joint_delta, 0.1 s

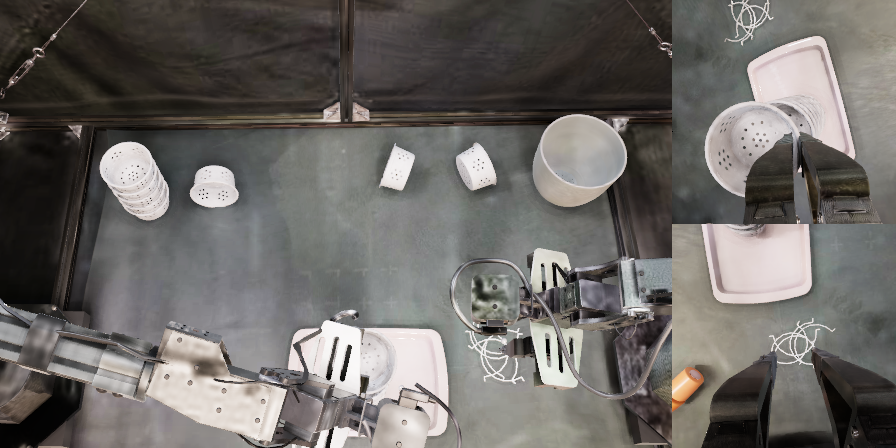R joints -4 -26 44 -1 52 2, 25 -190 157, 3 32 -95, 100 -8 1, 26. L joints -13 11 2 20 58 -5, -44 -9 187, 19 -40 -90, -92 23 -30, 1. Camera -172 11 955, 40 1 -92, 0 -100 -1

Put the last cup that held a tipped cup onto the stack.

R500500500500500500502 L494499510503495495499
